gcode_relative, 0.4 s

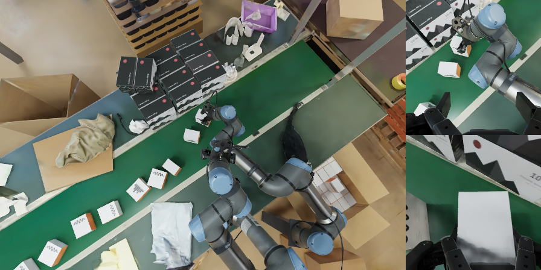R 651 451 559, 14 48 -87, 96 -29 0, 63. L 368 346 946, 48 4 -88, 2 -100 -3, 88. Camera 207 389 1877, 23 4 -97, 15 -99 0

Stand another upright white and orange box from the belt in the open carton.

T1 G91 G1 X-22.0 Y-65.0 Z86.7 A0.0 B0.0 C0.0 S22.9
